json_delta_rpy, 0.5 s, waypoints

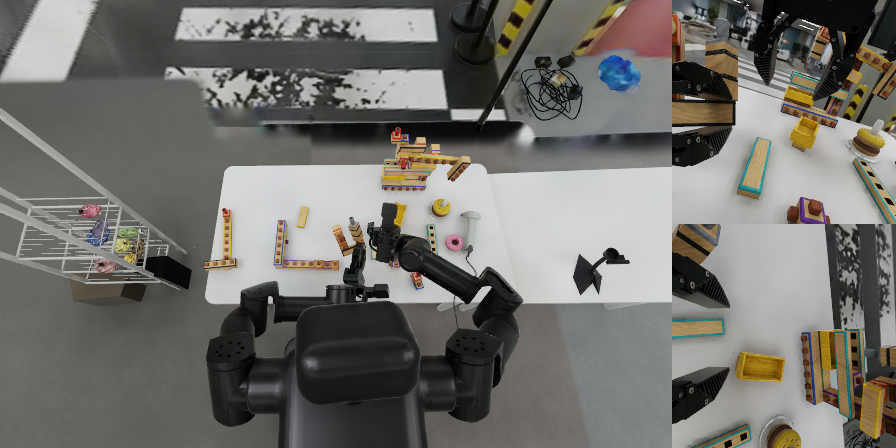R 506 -158 145, 60 -11 -79, -16 -99 2, 69. L 433 -74 104, 91 -25 -34, -40 -27 -87, 31. Camera 47 22 1337, 37 0 -93, -2 -100 -1

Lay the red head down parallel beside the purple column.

{"right": {"position": {"x": 65.7, "y": -70.2, "z": -80.8}, "rotation": {"roll": 0.3, "pitch": -7.7, "yaw": -10.1}, "grip": 0.66}, "left": {"position": {"x": 33.7, "y": 27.1, "z": -0.6}, "rotation": {"roll": -15.2, "pitch": 20.5, "yaw": 19.8}, "grip": 0.00}}
